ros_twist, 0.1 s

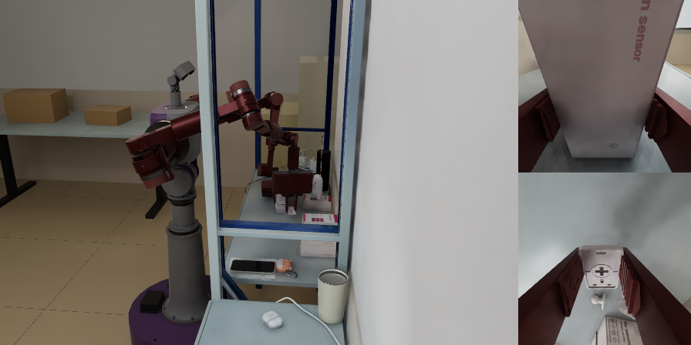R 471 -30 58, -2 -6 -100, 96 28 -4, 27. L 424 86 45, 14 -99 -8, -99 -14 0, 47. Camera 516 -1775 854, -10 93 -34, 99 10 0

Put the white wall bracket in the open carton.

right_twist: {linear: {x: -0.064, y: 0.134, z: 0.233}, angular: {x: 1.30, y: 0.19, z: -0.22}}
right_gripper: {position: 0.023}
left_twist: {linear: {x: 0.000, y: 0.000, z: 0.000}, angular: {x: 0.00, y: 0.00, z: 0.00}}
left_gripper: {position: 0.044}
